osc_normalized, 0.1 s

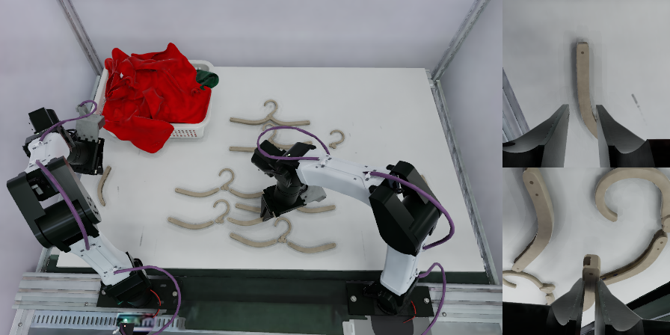R 194 -6 52, -8 10 -99, -91 -40 3, 11. L 324 474 62, 46 -10 -88, -20 -98 0, 25. Camera -156 15 947, 48 2 -87, 3 -100 -1

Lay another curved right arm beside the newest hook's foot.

[0.000, 0.000, 0.000, 0.000, 0.001, 0.006, 1.00, 0.000, 0.000, 0.000, 0.000, 0.000, 0.000, 0.47]
